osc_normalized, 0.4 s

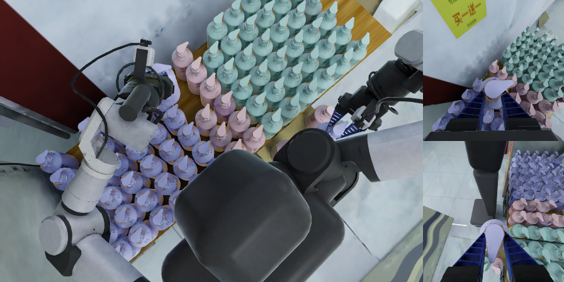R 2 -384 392, -6 69 -72, 100 8 0, 34. L 457 -138 440, 44 -59 -68, -80 -61 1, 33. Camera 119 -17 1230, 12 -12 -99, -69 -72 0

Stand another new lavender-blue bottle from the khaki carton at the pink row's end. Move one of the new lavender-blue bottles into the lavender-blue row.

[0.254, 0.055, 0.114, -0.003, -0.001, -0.090, 1.00, 0.137, 0.247, -0.014, 0.006, -0.001, 0.331, 1.00]
